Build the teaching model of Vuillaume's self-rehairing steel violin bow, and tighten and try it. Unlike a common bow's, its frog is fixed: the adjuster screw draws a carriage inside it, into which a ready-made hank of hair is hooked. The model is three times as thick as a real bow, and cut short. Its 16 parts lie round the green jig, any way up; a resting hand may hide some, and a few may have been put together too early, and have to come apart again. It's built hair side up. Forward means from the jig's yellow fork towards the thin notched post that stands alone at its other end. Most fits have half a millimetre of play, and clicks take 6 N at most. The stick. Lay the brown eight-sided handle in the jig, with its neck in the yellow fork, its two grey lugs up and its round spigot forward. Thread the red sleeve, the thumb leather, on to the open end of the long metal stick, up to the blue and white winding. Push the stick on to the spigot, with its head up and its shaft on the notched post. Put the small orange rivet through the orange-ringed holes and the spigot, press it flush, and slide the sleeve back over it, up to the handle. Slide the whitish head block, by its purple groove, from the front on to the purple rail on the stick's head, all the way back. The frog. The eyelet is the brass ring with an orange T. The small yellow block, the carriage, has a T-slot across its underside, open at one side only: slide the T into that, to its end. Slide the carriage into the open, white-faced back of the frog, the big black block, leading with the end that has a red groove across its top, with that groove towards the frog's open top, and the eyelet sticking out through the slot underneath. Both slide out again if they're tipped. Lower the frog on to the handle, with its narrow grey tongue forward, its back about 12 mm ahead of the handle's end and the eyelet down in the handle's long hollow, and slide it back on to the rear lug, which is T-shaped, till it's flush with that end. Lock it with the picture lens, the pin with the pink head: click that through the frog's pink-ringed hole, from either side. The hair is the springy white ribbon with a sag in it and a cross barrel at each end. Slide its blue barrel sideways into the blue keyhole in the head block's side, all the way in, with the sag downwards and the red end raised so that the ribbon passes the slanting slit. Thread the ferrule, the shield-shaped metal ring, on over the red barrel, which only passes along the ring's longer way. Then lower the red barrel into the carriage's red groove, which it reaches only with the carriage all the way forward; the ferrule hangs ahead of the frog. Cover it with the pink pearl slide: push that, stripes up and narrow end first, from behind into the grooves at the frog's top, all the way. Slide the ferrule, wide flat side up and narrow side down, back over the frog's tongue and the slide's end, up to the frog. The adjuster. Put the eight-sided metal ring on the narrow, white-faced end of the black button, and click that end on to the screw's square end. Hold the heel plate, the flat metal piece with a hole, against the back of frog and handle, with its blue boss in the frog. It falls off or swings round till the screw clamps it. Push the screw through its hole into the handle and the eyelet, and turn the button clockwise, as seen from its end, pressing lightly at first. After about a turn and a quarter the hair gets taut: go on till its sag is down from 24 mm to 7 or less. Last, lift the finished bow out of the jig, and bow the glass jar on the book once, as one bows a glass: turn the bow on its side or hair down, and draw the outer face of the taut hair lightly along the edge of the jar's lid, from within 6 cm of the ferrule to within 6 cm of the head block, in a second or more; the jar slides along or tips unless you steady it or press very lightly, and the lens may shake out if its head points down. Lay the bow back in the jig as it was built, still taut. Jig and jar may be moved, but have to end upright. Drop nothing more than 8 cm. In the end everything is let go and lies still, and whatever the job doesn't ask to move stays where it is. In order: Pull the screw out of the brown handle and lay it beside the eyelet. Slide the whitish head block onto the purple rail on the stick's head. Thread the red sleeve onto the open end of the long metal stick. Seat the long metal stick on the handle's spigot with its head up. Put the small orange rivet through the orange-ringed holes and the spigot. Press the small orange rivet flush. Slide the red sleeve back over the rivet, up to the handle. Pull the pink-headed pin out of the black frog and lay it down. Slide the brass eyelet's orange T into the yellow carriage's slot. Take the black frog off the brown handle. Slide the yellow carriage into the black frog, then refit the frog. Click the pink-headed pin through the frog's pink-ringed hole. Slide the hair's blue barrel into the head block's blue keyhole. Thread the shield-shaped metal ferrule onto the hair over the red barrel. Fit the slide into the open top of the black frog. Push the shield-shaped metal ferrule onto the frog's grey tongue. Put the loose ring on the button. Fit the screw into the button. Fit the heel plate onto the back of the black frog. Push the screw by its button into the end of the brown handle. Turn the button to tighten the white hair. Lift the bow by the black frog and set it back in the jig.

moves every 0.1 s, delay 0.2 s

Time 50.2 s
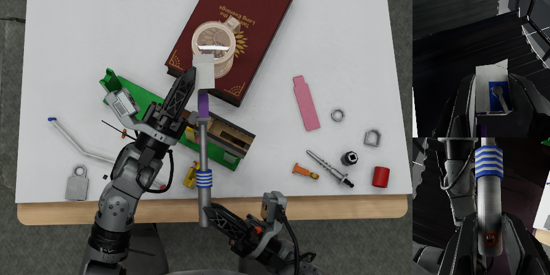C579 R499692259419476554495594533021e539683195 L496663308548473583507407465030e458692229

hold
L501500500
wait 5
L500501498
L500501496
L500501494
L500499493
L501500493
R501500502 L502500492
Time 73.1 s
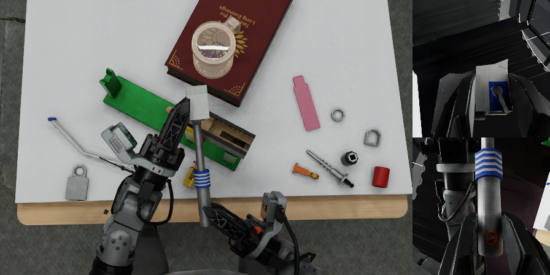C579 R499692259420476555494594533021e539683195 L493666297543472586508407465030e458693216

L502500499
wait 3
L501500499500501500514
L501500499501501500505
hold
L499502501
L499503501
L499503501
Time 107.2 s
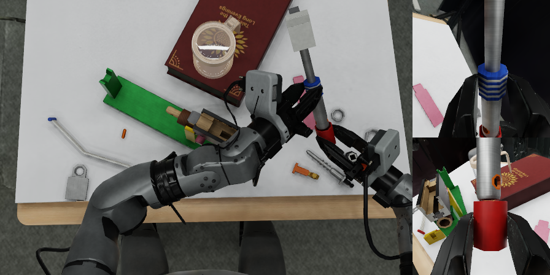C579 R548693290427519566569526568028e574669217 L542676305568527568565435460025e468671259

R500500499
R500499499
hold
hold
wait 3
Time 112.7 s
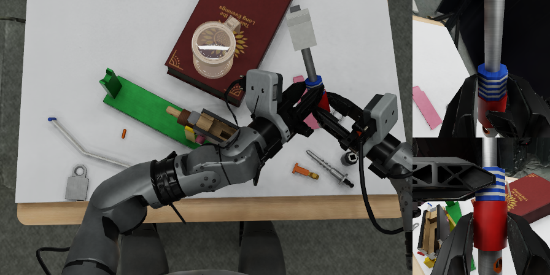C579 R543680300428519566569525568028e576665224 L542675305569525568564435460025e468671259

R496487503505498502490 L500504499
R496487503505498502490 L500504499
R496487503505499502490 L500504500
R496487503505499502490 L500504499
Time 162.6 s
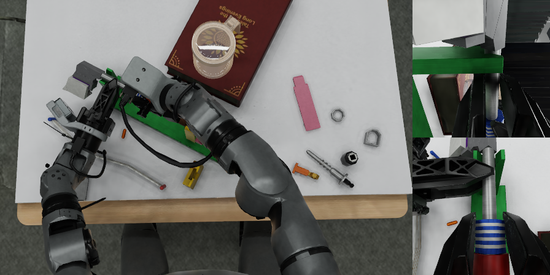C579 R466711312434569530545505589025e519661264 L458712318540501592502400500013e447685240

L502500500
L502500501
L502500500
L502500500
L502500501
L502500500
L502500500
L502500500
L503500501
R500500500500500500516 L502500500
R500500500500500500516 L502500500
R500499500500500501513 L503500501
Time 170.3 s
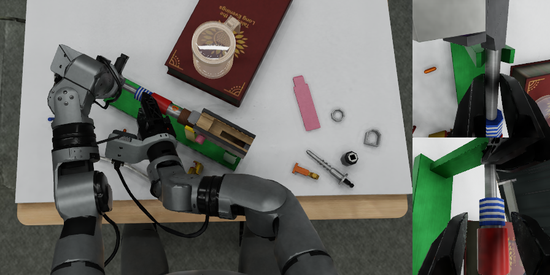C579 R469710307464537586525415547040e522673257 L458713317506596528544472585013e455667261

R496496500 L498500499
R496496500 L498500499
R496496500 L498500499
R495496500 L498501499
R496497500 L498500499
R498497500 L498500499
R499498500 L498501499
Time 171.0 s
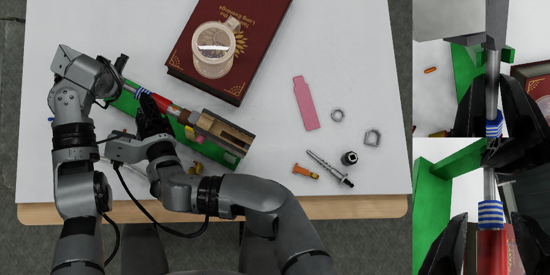C579 R469710306463537586525415547040e522673257 L458713317506596528544472585013e455667261

R499498500 L498500499
R499498501 L498500499
R499498501 L498500499
R499498500 L498500499
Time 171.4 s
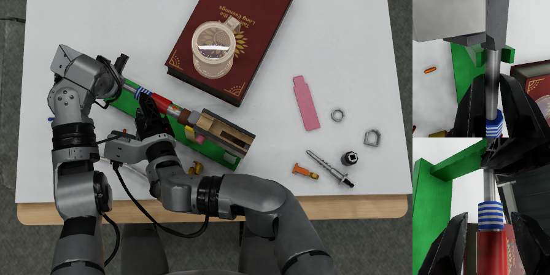C579 R468709306463536586525415547040e522673257 L458713317506596528544472585013e455667261

R499498500 L498500499
R499498500 L498500499
R499498501 L498500499
R499498501 L498500499
L498501499
L498501499
L498500499
L498500499
L498500499
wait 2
R498502504501499499500
R496503507502499498500
R497503507503499498500
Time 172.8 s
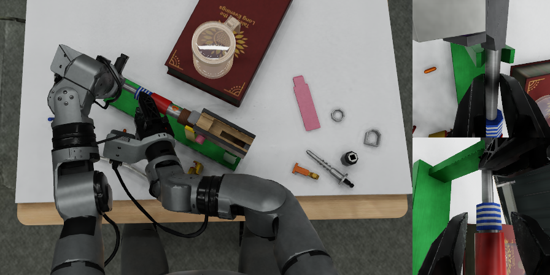C579 R468709307463536586526415547040e521673257 L458713317506596528544472585013e455667261

R499504506
R499504506
R498504507
R498504506
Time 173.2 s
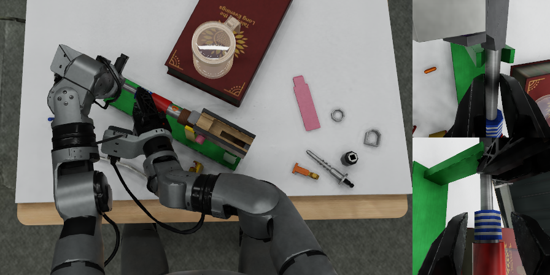C579 R467710309463534586525414545040e519672257 L458713317506596528544472585013e455667261

R499504506
R499504505
R500502504
R501502501
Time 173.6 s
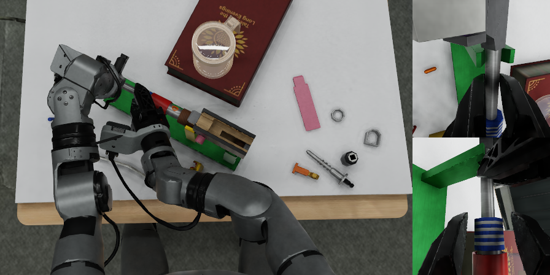C579 R466711311463534586525414545040e516672256 L458713317506596528544472585013e455667261

R501501500500500499460
R501501500500500499460
R501501500501500499475
R501500500501500499476
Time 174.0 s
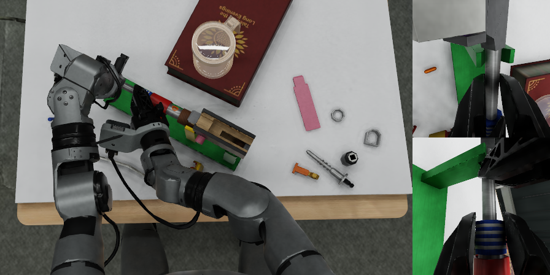C579 R466711312463535586524414545025e515672256 L458713317506596528544472585013e455667261

R501500500501500499476
hold
hold
hold
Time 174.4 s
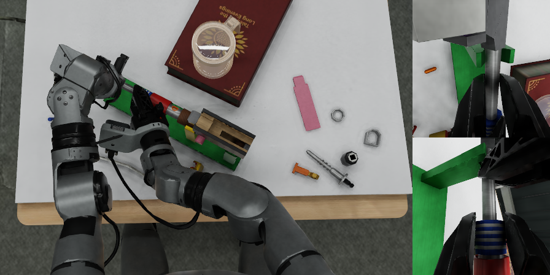C579 R466711312463535586524414545025e515672256 L458713317506596528544472585013e455667261

hold
L499501499500499501514
L499501499500499501514
L499501500500500501510
L502499503
L502499503
L502499503
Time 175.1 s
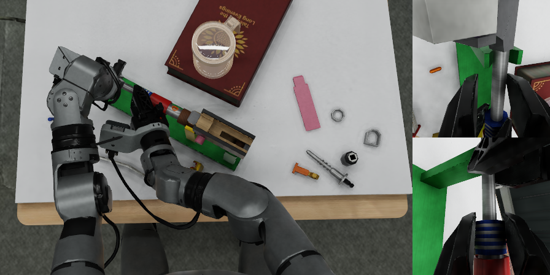C579 R466711312463534586524414545025e515672256 L457713316505596526544475586025e455668261

L502491502
L502484502
L502478501
L503477501503500498500
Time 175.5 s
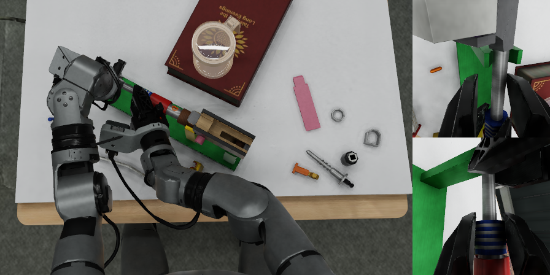C579 R466711312463534586524414545025e515672256 L456711316504597526544475586025e455668261

L498475508509495499500
L491475514515491500500
L486474517518487501500
L483474516519486502500
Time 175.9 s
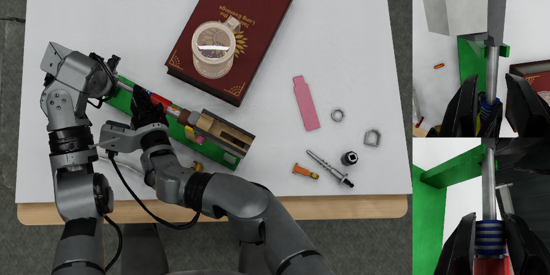C579 R466711312463534586524414545025e515672256 L454704317502595532540470587025e455669260

L482474514520486503500
L482474512520486503500
L482474509519485504500
L481475507519485504500
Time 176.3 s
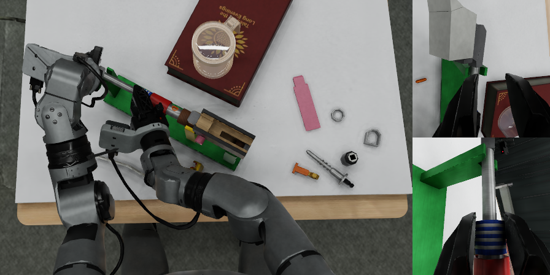C579 R466711312463534586524414545025e515672256 L448697321492586550527454584025e455673257

L480476504519485505500
L480476502518485506500
L480476499518485507500
L479477497518485507500
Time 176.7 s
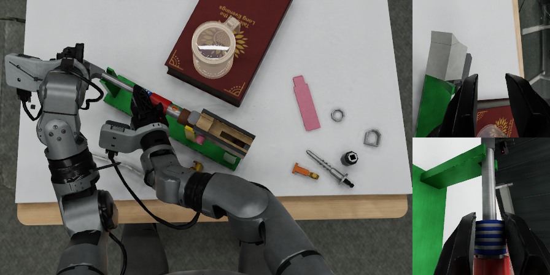C579 R466711312463534586524414545025e515672256 L440690321478575563514439578025e455677254

L479478493517486510500
L478478490516487512500
R500501500493500504490 L478479485514490516500
R500501500486500507490 L478479482511492519500
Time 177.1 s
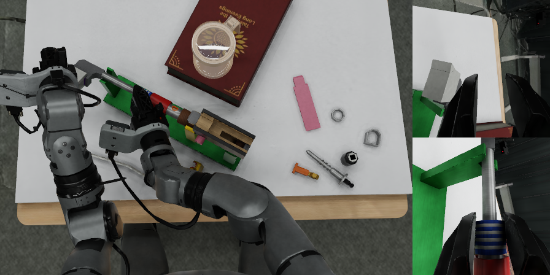C579 R466711312463534586524414545025e516671256 L432684319459560569508427568025e456682249

R499500499482500509490 L480480479508494521500
R499500498481500510490 L480481476507495523500
R499500498480500510490 L483484473505497523500
R499500499480500510490 L485485472504498523500
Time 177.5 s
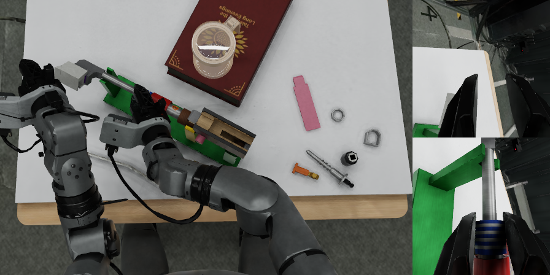C579 R466711312459544580530423557025e519670258 L425681312443545569517425563025e454686243

R499500499480500510490 L488487471502500523500
R499500499480500510490 L490489470500501524500
R499500499480500511490 L493492470497505521500
R499500499480500511490 L495494469494507519500
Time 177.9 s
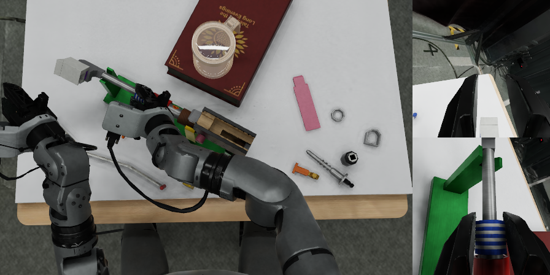C579 R466711312453556569537442572025e522668261 L419679301432528568536431563025e450689231

R500500499479500510490 L498497470491510515500
R500500499479500510490 L500499471489512512500
R500500499479500510490 L502501472489514511500
R500500499479500511490 L504502473489514511500
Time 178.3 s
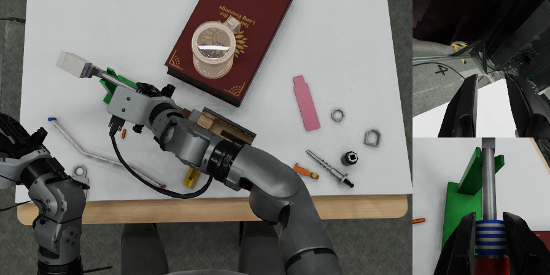C579 R466711312446565553543467584025e524666263 L417679288434520572557451566025e444688215

R500500499479500511490 L505503475489514511500
R500500499480500511490 L506504476489514511500e487472459
R500500499487500507490 L508505477489514511500e489469460
R500500499493500504490 L509505478490515510500
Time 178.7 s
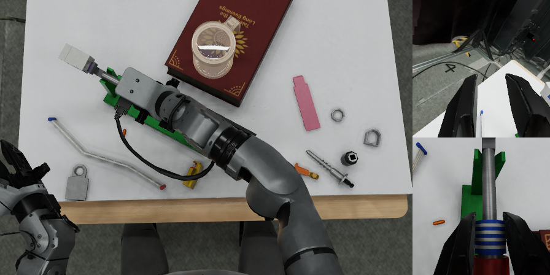C579 R466711312438569537546493589025e523664264 L418682279444526579573471561025e439681200

R500500499497500501490 L510504481492514510500
L508503484494512510500
L506500488495510509500
L503498493498506506500e497484490
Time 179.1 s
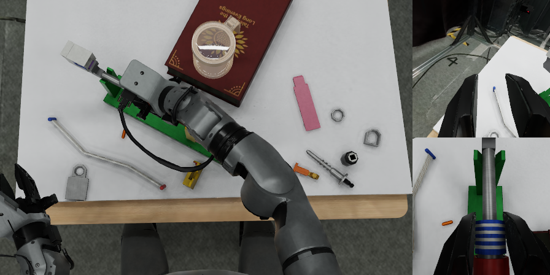C579 R466711312436569534546499589025e521663264 L422686271456531584585485550025e436672189

L503499494498505506500
L503501494498504505500
L503503492496504505500
L503502493497505505500
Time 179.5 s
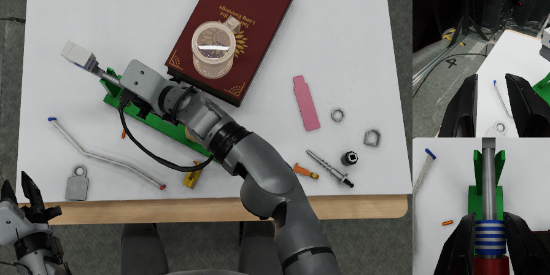C579 R466711312436569534546499589025e521662264 L424686270460532586589491545025e436668185

L504502493497505505500
L504502493497505505500e496483494
L502502494497504504500e494483496
L501500496499502503500
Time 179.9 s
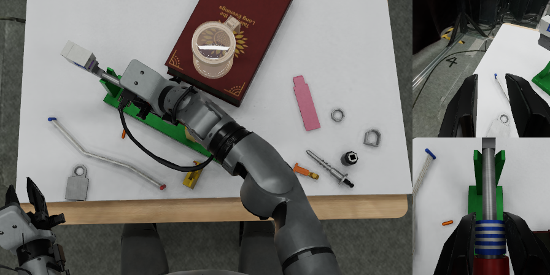C579 R466711312436569534546499589025e521662264 L426688268463534587591497541025e436665183

L497500496
L497500496
L497500496
L497500496
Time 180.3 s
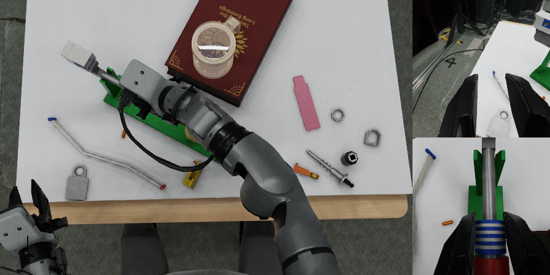C579 R466711312436569534546499589025e521662264 L427688267465533587593499538025e435662183

L497500497
L497500497
L497500497
L497500496
L497501496
L497500497
L497500497
L497500497
L497500497
L497500497
L497500497
L497500497
L497500497
L498500497
L498500498
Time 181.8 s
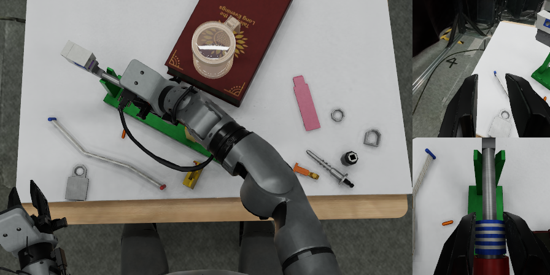C579 R466711312436569534546499589025e521662264 L426688267464534587592500538025e435662183

hold
hold
hold
R499499500 L507511506497505500500
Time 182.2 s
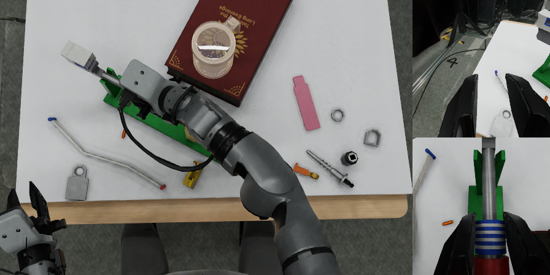C579 R466711312436569534546499589025e521662264 L426688266464534587592500538025e435663184

R498499500 L516522513494510500500
R498499500500500501490 L518526513492511500500
L519530512490511500500
R498499500 L521532513490511501500
R498499500 L520530512491511501500
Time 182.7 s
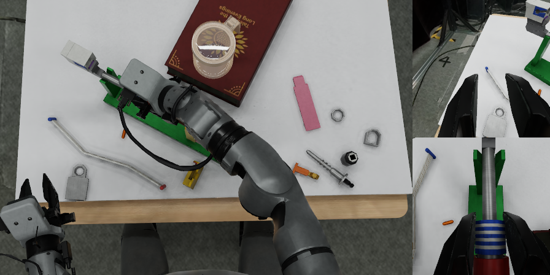C579 R466711312436569533546500589025e520662264 L431695271474539589596502527025e432666188

L521533510490511500500e490509523
L522534512489512500500e491510526
L521531512490510500500
L520533511489510499500
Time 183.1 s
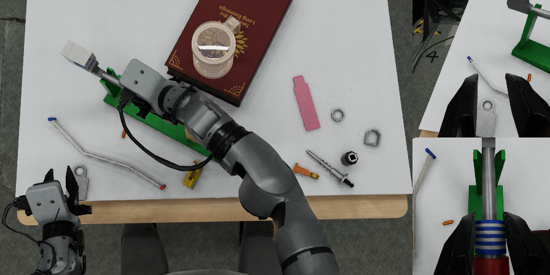C579 R466711312436569533546500589025e521662264 L439704277486546588599505513025e430670196

L522535512488511499500
L519532511489510499500
L519533511488510499500
L518533512489510499500
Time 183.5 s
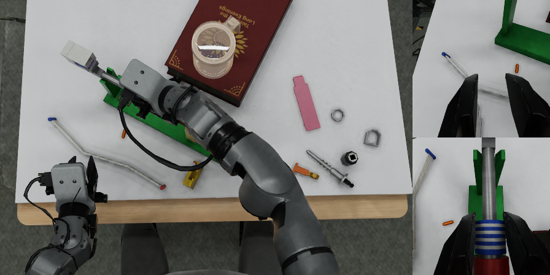C579 R466711312436569534546500589025e521662264 L446714283497555583600506500025e429675205

L517531513489510499500
L510522506492506499500
L508517505494505499500
L508514507495505499500
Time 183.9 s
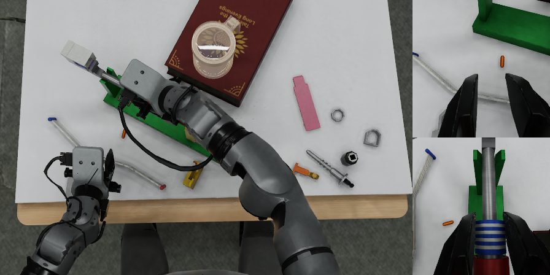C579 R466711312436569534546500589025e521662264 L451724287506564577599504489025e430679213

L508513510496505499500
L506512508496504500500
L505510506497503500500
L504507506497503500500
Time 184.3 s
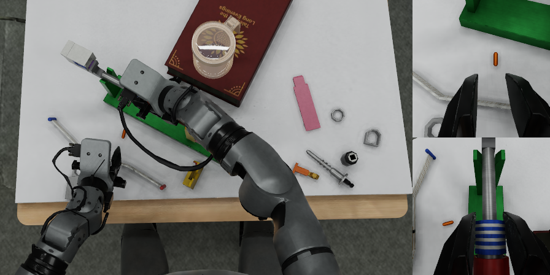C579 R466711312436569534546500589025e521662264 L453728289510567573599502485025e431681217

L504506506498503500500
L504505507498503500500
L504505506498503500500
L504504506
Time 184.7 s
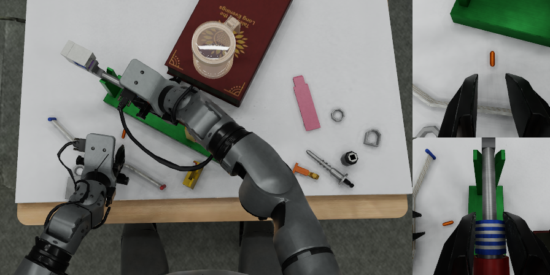C579 R466711312436569534546500589025e521662264 L455731291513570571598501482025e432682220

L503501504
L501499503
L501498503
L501497503
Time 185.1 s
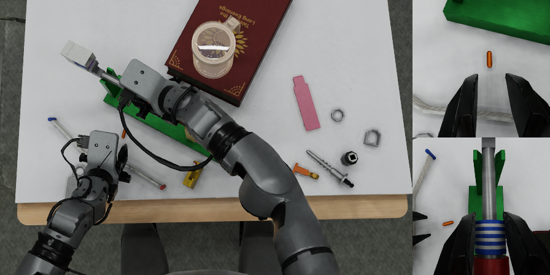C579 R466711312436569534546500589025e521662264 L456733291514571569598500480025e433682222

L500497504
L501497504
L501497503
L501497503
L501497504
L501497503
L501497503
L501497504
L501497503
L501497503
L501497503
L501497503
L501497503
L501497503
L500498502
L500499502
hold
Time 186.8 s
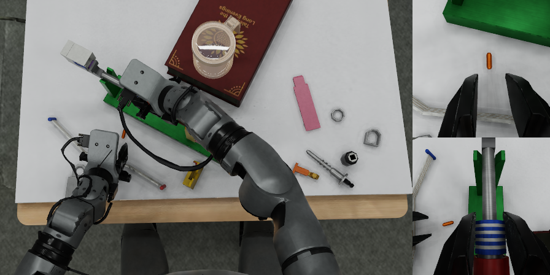C579 R466711312436569534546500589025e521662264 L456732292514571569598501480025e433682222

hold
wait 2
L500505506
L501509511
L502511513
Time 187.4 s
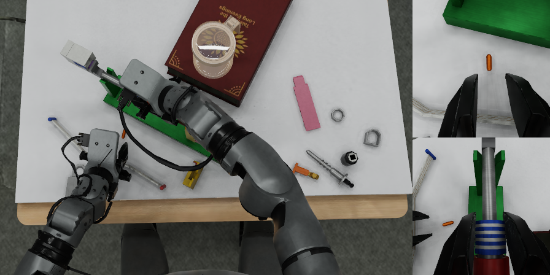C579 R466711312436569534546500589025e521662264 L456733293514571569598500479025e434682223

L502511510
L501508506
L500506505
L501505505
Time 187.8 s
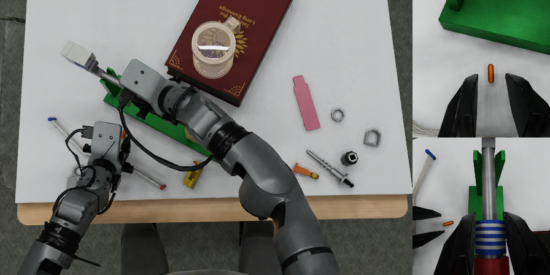C579 R466711312436569534546500589025e521662264 L456736297514571569598501479025e436684227

L502506506
L503505506
L502504505
L502504505
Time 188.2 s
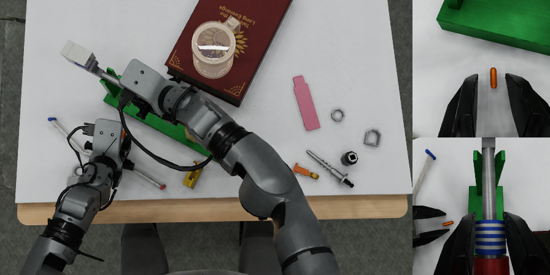C579 R466711312436569534546500589025e521662264 L456738298514571569598501480025e437684228

L502503503
L502501502
L502499501501501500475
L502499501501501499475
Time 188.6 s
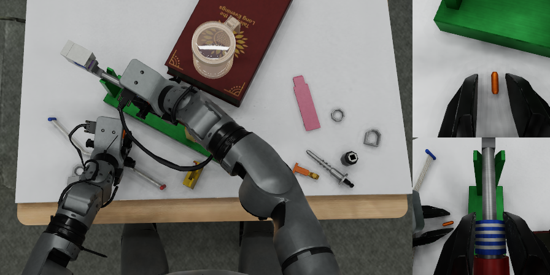C579 R466711312436569534546500589025e521662264 L456739299514571569598501480025e438685230

L502499501501501499489
hold
hold
hold
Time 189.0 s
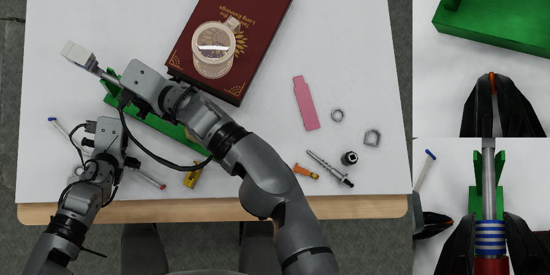C579 R466711312436569534546500589025e521662264 L457739299515571569598500479006e438684229

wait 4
L500488500
L501475499
L502467482504498500496
L504465465508497499496
L506475460508497499496
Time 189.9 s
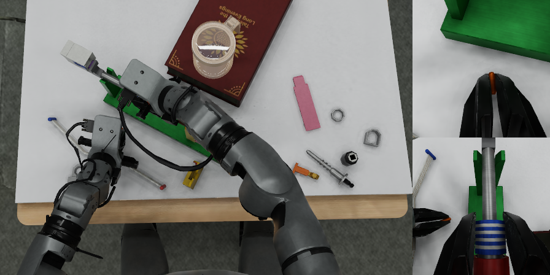C579 R466711312436569534546500589025e521662264 L456734297513570570598503479006e436683225

L507481466507498498496
L505490471505499498496
L502500474501500499496
L502507479498501499496
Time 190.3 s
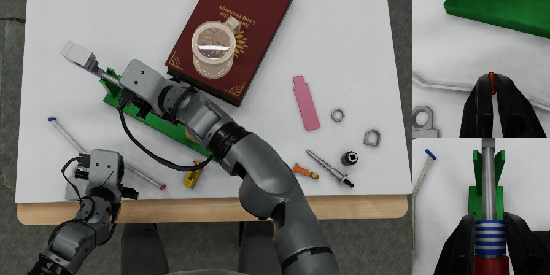C579 R466711312436569534546500589025e521662264 L457729281511567573599502483006e432681212

L502511481496501500496
L502512483496501500496
L501511485497501500496
L501508489
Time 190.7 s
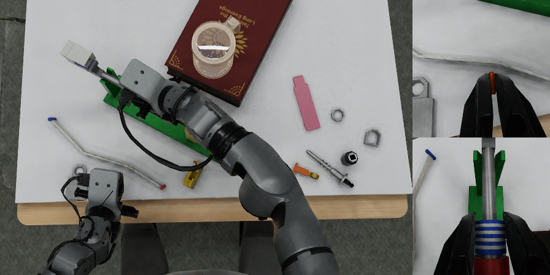C579 R466711312436569534546500589025e521662264 L457732275512569571598501483006e432679207

L501508494
L501509497
L501510497
L502510497
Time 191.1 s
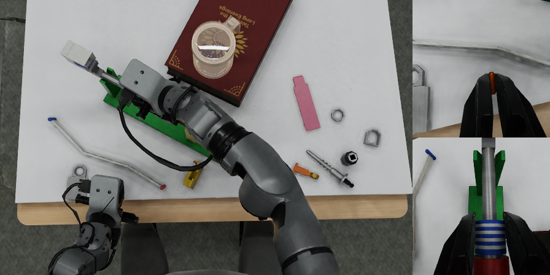C579 R466711312436569534546500589025e521662264 L457735273512570570598501482006e432679206

L502510497
L502510498
L501507498
L501505497
